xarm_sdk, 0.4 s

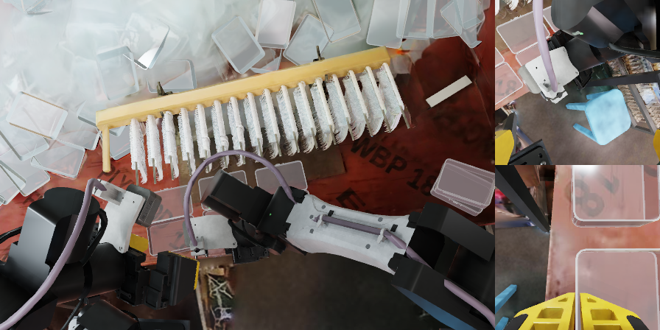R 176 140 20, -1 47 -88, 97 20 10, 2. L 110 191 239, 30 -52 -80, -35 -84 42, 94. Camera -4 -4 933, 32 12 -94, 4 -99 -12
right.set_servo_cartesian([175.9, 139.8, 19.9, 173.5, -27.5, 104.8])
right.set_gripper_position(16)
left.set_servo_cartesian([110.0, 191.3, 239.4, 152.4, -25.9, -9.9])
left.set_gripper_position(846)

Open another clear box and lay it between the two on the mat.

right.set_servo_cartesian([168.6, 137.4, 12.5, 174.9, -27.9, 105.6])
right.set_gripper_position(152)
left.set_servo_cartesian([112.8, 197.6, 235.6, 154.6, -25.6, -9.4])
left.set_gripper_position(849)
